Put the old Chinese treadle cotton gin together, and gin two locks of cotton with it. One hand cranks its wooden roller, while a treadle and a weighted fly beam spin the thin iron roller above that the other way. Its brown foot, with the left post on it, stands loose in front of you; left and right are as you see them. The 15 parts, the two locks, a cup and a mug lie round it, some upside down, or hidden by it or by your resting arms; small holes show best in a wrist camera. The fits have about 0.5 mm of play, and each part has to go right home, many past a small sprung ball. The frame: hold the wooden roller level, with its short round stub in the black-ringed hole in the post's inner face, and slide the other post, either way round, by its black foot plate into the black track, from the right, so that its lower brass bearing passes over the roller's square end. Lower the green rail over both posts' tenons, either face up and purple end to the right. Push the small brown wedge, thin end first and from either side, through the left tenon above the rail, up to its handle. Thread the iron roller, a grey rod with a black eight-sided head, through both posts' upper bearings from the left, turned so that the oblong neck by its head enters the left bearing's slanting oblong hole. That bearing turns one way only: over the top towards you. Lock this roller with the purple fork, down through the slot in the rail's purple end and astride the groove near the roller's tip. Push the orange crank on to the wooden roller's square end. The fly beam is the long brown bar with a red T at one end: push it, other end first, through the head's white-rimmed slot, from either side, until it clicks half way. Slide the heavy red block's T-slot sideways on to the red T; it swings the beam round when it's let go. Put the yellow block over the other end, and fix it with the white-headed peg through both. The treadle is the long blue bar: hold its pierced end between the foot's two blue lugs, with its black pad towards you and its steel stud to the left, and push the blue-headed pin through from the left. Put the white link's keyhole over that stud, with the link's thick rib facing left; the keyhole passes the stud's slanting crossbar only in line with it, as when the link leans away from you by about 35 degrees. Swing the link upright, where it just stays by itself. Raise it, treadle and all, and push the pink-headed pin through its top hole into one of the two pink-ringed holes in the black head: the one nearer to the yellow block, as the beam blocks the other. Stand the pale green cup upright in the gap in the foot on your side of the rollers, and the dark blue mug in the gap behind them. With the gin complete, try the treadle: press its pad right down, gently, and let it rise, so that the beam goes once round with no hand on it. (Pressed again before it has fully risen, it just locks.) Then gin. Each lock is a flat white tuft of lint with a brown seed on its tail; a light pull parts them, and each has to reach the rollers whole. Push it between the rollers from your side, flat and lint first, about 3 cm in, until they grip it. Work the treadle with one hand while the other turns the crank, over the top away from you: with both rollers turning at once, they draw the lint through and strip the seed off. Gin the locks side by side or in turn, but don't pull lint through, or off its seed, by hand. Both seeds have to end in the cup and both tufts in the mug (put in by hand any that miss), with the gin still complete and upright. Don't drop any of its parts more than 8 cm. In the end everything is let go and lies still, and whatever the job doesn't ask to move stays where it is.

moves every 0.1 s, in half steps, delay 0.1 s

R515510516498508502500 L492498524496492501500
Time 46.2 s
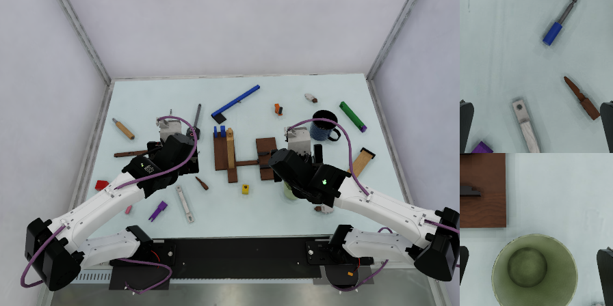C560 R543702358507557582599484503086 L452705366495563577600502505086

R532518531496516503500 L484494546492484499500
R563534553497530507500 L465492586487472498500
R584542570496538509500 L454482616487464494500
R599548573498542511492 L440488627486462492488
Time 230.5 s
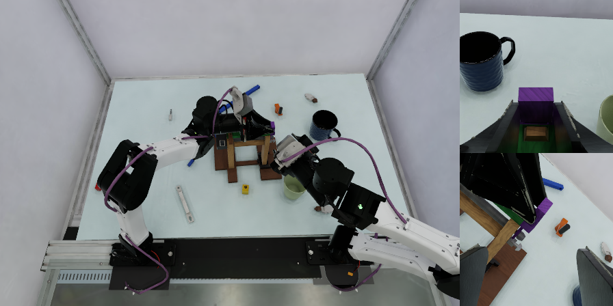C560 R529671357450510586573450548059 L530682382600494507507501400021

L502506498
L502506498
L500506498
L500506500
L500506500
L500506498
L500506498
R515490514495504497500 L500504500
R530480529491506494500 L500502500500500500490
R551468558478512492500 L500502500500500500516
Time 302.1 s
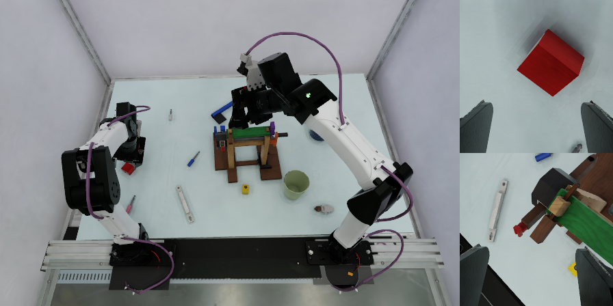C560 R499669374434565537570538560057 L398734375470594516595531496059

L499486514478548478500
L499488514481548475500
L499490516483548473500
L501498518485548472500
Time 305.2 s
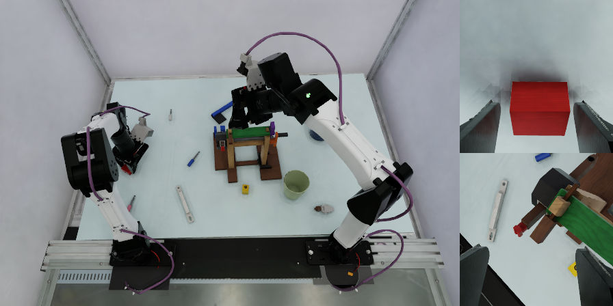C560 R499669374434565537570538560057 L400744378502600503586500449042

L502508491496502501467
L503508493496502501466
L502508491496502501466
L502508491
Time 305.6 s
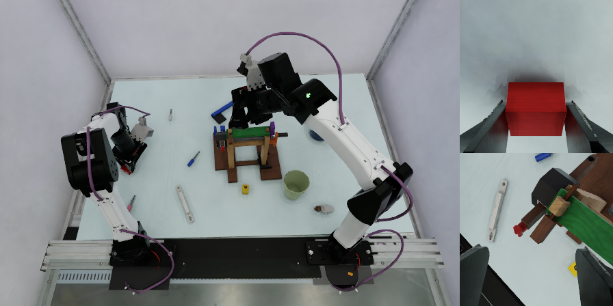C560 R499669374434565537570538560057 L400744378502600503586500449035

L502508491
L501508492
L501508492
L501508492
L501508492
L499508492
L499508492
L499508492
L501508492
L501508492
L501508492
L499508492
R493496495500490500500 L499482492
R486492490500480498500 L501458492
R481486485500468498500 L518446511511504492490
R478486478500458498500 L536436532526508485490
R482494471497458496500 L551430558543510480490
R488500466495460497500 L564430573553514476490
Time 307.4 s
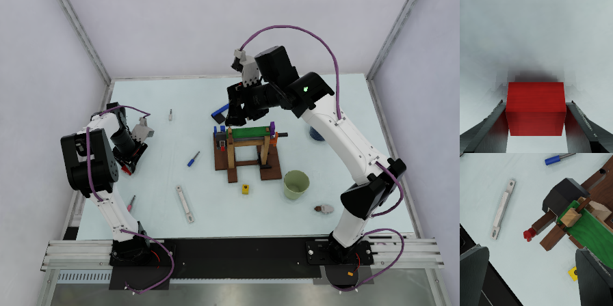C560 R495665374429564529562537569057 L403741378506600505585497447035

R495504471495470497500 L573438576556516473490
R500506476495480497500 L575448574556520471490
R501506482496488499500 L576448571555522469490
R502504487496490499500 L577442573557522469490
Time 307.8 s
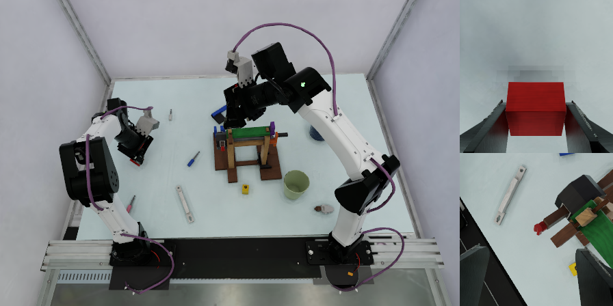C560 R494665371427565522555537574057 L412737385519595524580499440035

R500502490496492499500 L579430577562524470490
R500502490498492498500 L581424576562526470490
R501504492498494498500 L582418570562528472490
R501504494 L584414568562530472490
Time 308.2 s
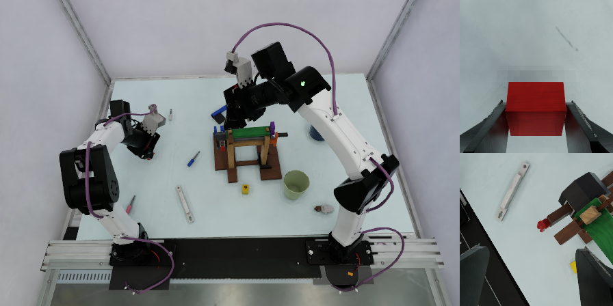C560 R494665370426565520554537576057 L421734391531587538575502434035

R502504498 L584410560562532472490
L586406555564534472490
L584400549564536472490
L585396543564536472490
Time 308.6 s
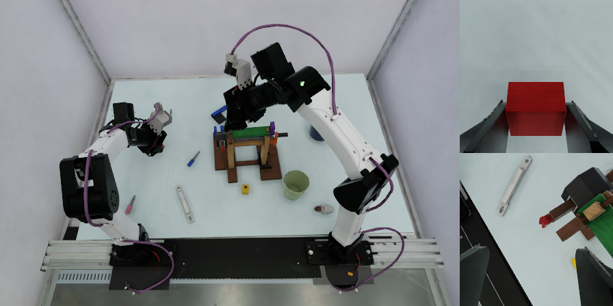C560 R494666369427565518552538576057 L432729395545575549566509426035

L586392537564538472490
L589388530564540474490
L587388520564542474490
L588384512565542476490
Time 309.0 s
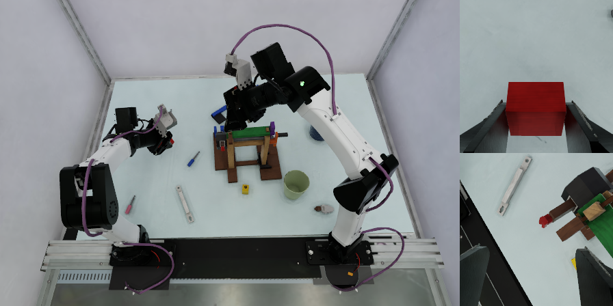C560 R494666370427565518552538576057 L444721396561557555555519419035

L584384503563544476490
L585382496563544478490
L583384489563546478490
L581386479563546480490
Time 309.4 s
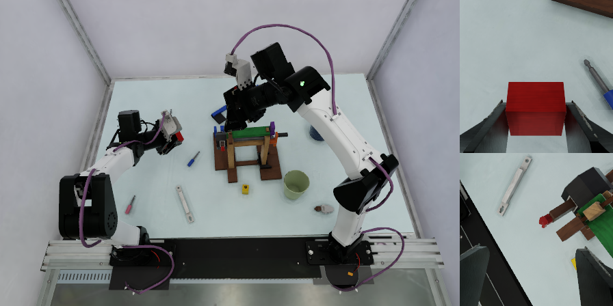C560 R494666370427565518552538576057 L455713394575540553543531416035

L580388469561548480490
L576388461561548480490
L575390454562548482490
L571396446562548482490
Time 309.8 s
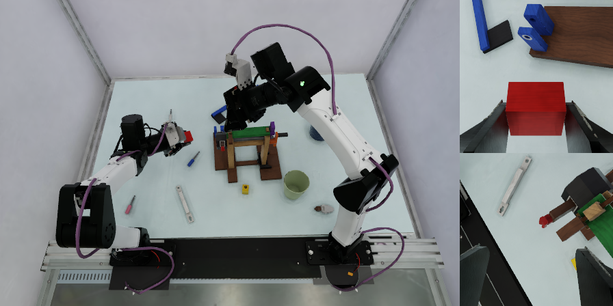C560 R494666370427565518552538576057 L465705388586525544530545416035

L568402437562548484490
L565404433560548485490
L563408425561548487490
L561412422561548487490
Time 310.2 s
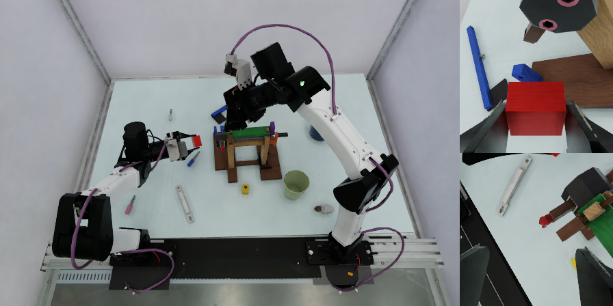C560 R494666370427565518552538576057 L474699378595512530518560422035

L560420418559546487490
L558426416557544487490
L555434433549536489490
L549438448543528490490
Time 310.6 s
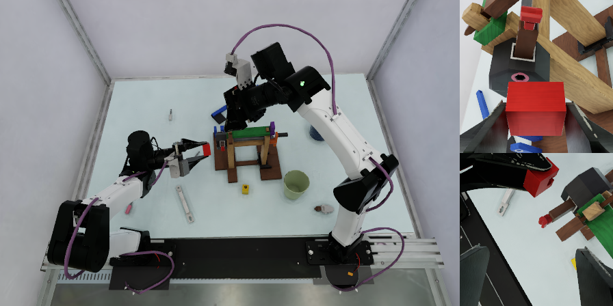C560 R494666370427565518553538576057 L482694367599504514507571430035

L533446471533516492490
L517456485525508493490
L505462495517504495490
L502464498515502495490
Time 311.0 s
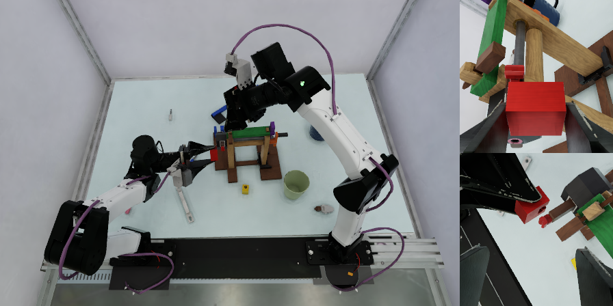C560 R494666370427565518553538576057 L487691361600501506503578438035

L502464498513502495490
L502466498513502495490
L502468500514502497490
L502476500510502498490
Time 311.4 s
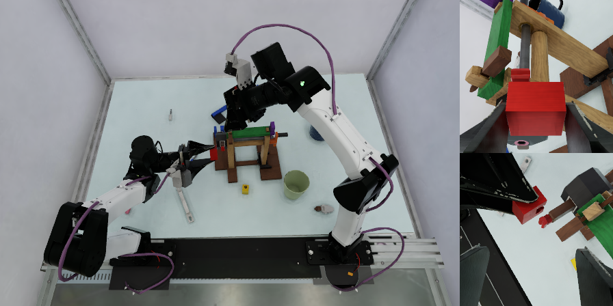C560 R494666370426565518553538576057 L486689361600500506504581441035

L502484502
L503488504
L503490504
L500494502
